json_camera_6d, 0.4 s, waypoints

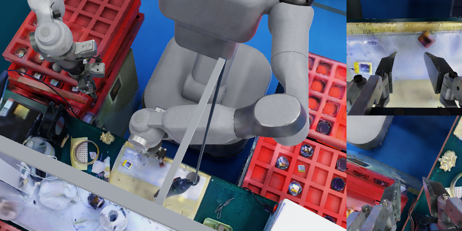R -263 -77 1302, 19 45 87, 14 87 -48, 31. L -67 145 1301, 0 38 92, 91 38 -16, 36. Camera 1313, 0 -38 -92
{"right": {"position": [-0.263, -0.077, 1.302], "rotation": [0.971, -0.213, -0.105, 0.139, 0.868, -0.476], "gripper": 0.031}, "left": {"position": [-0.067, 0.145, 1.301], "rotation": [0.417, -0.840, 0.347, 0.909, 0.385, -0.162], "gripper": 0.036}}

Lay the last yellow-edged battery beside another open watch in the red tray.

{"right": {"position": [-0.285, -0.101, 1.301], "rotation": [0.969, -0.210, -0.128, 0.122, 0.863, -0.490], "gripper": 0.032}, "left": {"position": [-0.112, 0.150, 1.296], "rotation": [0.439, -0.829, 0.346, 0.898, 0.407, -0.166], "gripper": 0.044}}
